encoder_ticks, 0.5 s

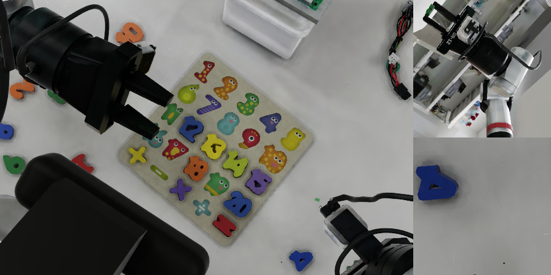R joints -37 -78 49 -126 118 -69 81, 213 -259 78, -6 7 -100, 93 -37 -8, 24. L joints -21 56 -35 -96 -26 -59 -100, 235 89 194, 1 -100 0, 68 1 73, 44. Camera 148 -45 826, 15 10 -98, 54 -84 0
1625,1160,2609,611,3389,1263,2971,24,1812,2687,1655,959,1754,1376,911,44

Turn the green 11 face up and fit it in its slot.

1633,1227,2619,679,3146,1324,2775,13,1812,2687,1655,959,1754,1376,911,43
